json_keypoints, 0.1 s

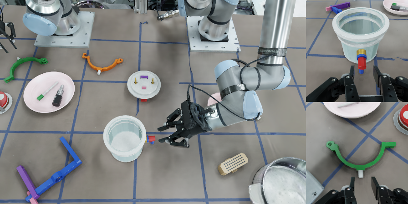R 195 -556 64, 30 29 -91, 66 -75 -2, 34. L 592 86 85, 7 -78 -62, -100 -8 -1, 38. Camera 876 14 801, -50 5 -86, 1 100 5
{"right": {"points": [158.9, -590.9, 173.0, 177.2, -535.6, 64.7, 212.6, -576.2, 63.3]}, "left": {"points": [583.4, 180.0, 159.7, 562.8, 83.8, 85.0, 620.8, 88.6, 85.6]}}

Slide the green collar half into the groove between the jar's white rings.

{"right": {"points": [149.1, -592.6, 169.7, 169.7, -539.2, 60.9, 205.3, -579.2, 61.2]}, "left": {"points": [583.4, 180.1, 159.7, 563.1, 83.9, 85.1, 620.4, 88.6, 85.6]}}
